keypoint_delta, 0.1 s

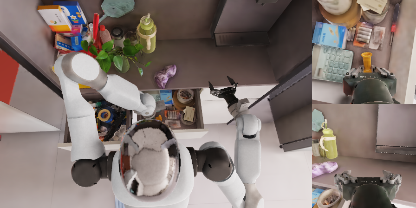R 324 934 485, -26 27 93, 96 0 28, 102. L -12 1136 315, 14 99 3, 23 0 -97, 25. Camera 1036, 0 94 34, 100 0 0

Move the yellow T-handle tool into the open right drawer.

L499508501494500525506500476
